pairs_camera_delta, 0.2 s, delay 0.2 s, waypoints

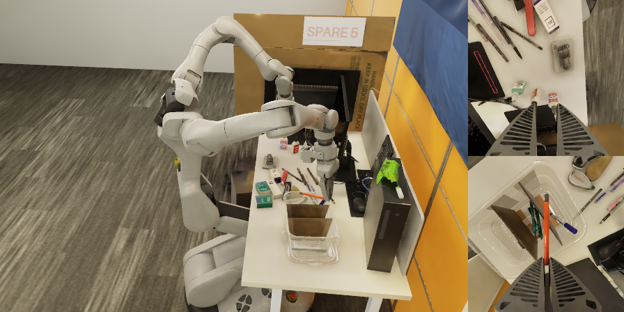R 370 162 1616, 15 88 44, 60 -44 67, 8. L 261 -142 2068, 12 59 80, -94 -19 28, 37. Base. Camera 1245, 0 -83 -56

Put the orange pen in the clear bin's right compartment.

R: position x=-4 y=+23 z=-39 rotation rx=-4.1 ry=-3.4 rz=-3.5 grip=-8 | L: position x=+0 y=+0 z=+0 rotation rx=+0.4 ry=+0.0 rz=+0.0 grip=+1 | base forward=+0 left=+0 turn_left=+0.0
